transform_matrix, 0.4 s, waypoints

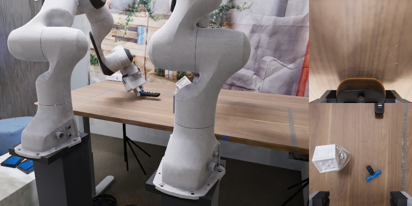R 566 -103 285, 1 1 -100, 100 4 1, 68. L 637 238 31, 2 -51 -86, 100 4 -1, 41. Camera -679 -429 417, 88 39 -29, 40 -92 0
right matrix: -0.038 0.999 0.005 0.566 0.999 0.038 0.008 -0.103 0.008 0.006 -1.000 0.285; gripper: 0.068
left matrix: -0.042 0.999 0.016 0.637 0.860 0.044 -0.509 0.238 -0.509 -0.007 -0.861 0.031; gripper: 0.041

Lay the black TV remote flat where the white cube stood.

right matrix: -0.042 0.999 0.002 0.565 0.999 0.042 0.004 -0.103 0.004 0.002 -1.000 0.286; gripper: 0.069
left matrix: -0.034 0.999 0.023 0.647 0.866 0.041 -0.499 0.240 -0.499 0.003 -0.866 0.015; gripper: 0.000
